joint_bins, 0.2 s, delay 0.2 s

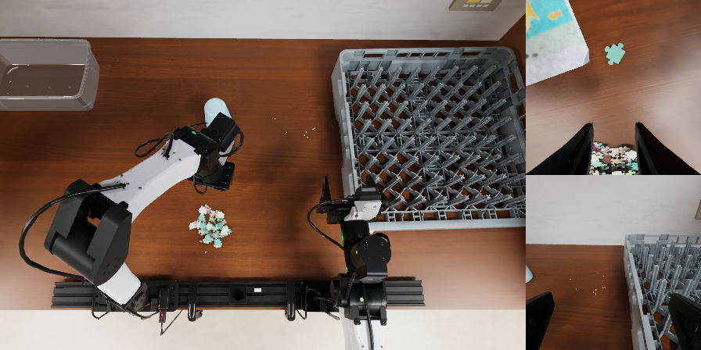R joints -1 1 1 -5 -4 1, 246 -240 176, 99 5 -9, 5 -100 -2, 94. L joints -32 105 70 -52 2 -19, 279 62 53, 1 -6 -100, -24 -97 6, 35. Camera 32 -45 885, 30 -1 -95, 0 -100 1

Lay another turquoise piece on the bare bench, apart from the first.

128 128 128 128 128 128 255 128 122 122 127 130 155 97
